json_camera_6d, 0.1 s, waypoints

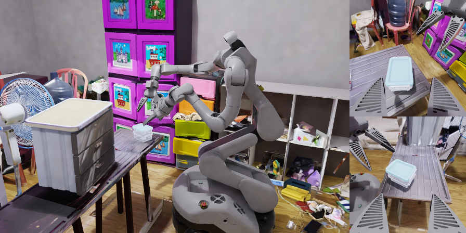R -198 -34 2205, -20 92 -35, -96 -10 27, 119. L -147 34 2035, -48 48 73, 74 -23 63, 119. Base. Camera 862, 0 -94 -34
{"right": {"position": [-0.198, -0.034, 2.205], "rotation": [-0.213, -0.384, -0.898, -0.957, -0.104, 0.272], "gripper": 0.119}, "left": {"position": [-0.147, 0.034, 2.035], "rotation": [-0.477, -0.844, 0.247, 0.739, -0.233, 0.632], "gripper": 0.119}, "base": [0.000, 0.000, 0.000]}

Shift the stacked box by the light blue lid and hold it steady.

{"right": {"position": [-0.197, -0.033, 2.205], "rotation": [-0.218, -0.385, -0.897, -0.956, -0.099, 0.275], "gripper": 0.119}, "left": {"position": [-0.147, 0.034, 2.035], "rotation": [-0.483, -0.839, 0.248, 0.738, -0.238, 0.632], "gripper": 0.119}, "base": [0.008, -0.006, 0.014]}
